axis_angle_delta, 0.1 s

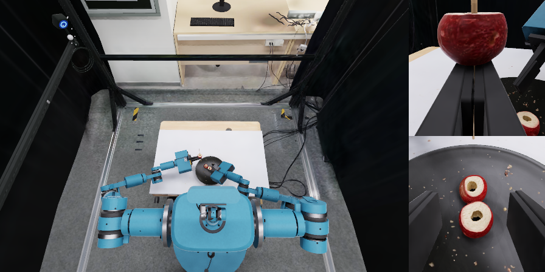R 393 -8 60, 50 61 -62, 77 -63 -1, 41. L 447 70 110, 27 -96 -1, -96 -27 0, 1. Camera -99 18 1387, 49 2 -87, 1 -100 -1

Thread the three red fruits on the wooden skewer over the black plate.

right position: 0.0 0.0 0.0; rotation: 0.85 -0.24 0.46 0.1; gripper: 4.1
left position: 0.4 0.1 0.2; rotation: -0.40 -0.62 0.68 0.5; gripper: 0.0
